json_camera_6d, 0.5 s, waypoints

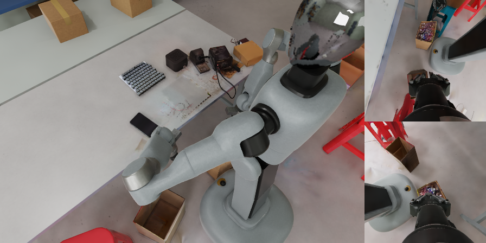R 270 80 1575, -28 63 73, -21 -78 59, 2. L -15 226 1311, 23 51 83, 80 39 -47, 16. Camera 1105, 0 -57 -82
{"right": {"position": [0.270, 0.080, 1.575], "rotation": [-0.936, -0.017, -0.351, -0.208, -0.778, 0.593], "gripper": 0.002}, "left": {"position": [-0.015, 0.226, 1.311], "rotation": [0.558, -0.766, 0.319, 0.796, 0.385, -0.466], "gripper": 0.016}}

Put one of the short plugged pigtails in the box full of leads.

{"right": {"position": [0.301, 0.142, 1.724], "rotation": [-0.965, -0.134, -0.226, -0.023, -0.812, 0.583], "gripper": 0.000}, "left": {"position": [0.014, 0.056, 1.279], "rotation": [0.551, -0.801, 0.236, 0.780, 0.393, -0.487], "gripper": 0.017}}
